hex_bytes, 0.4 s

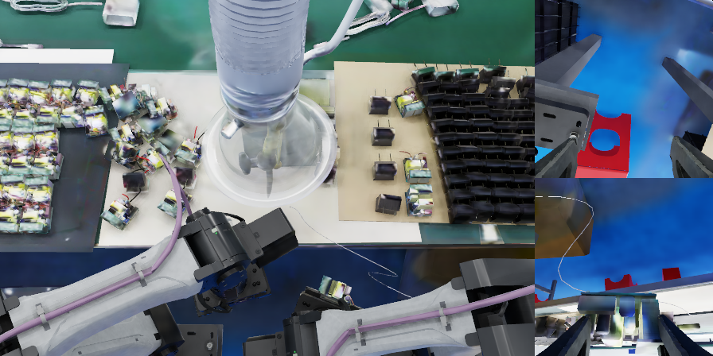R 106 843 152, 20 83 52, -93 -1 37, 43. L -56 794 161, 2 100 0, 95 -2 30, 59. Camera 909, 0 91 41, 100 0 0

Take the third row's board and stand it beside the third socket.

3DF576954A329F8CB2A548597527C68087F473356C
